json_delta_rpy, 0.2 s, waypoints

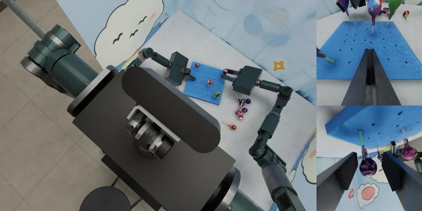R 524 -33 65, -16 90 -40, -97 -6 25, 39. L 405 86 31, 33 -78 -53, -92 -39 0, 0. Camera -12 -26 1006, 18 16 -97, 65 -76 0

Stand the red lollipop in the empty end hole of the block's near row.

{"right": {"position": {"x": -0.1, "y": 0.0, "z": -0.1}}, "left": {"position": {"x": -0.2, "y": 0.3, "z": -0.3}}}
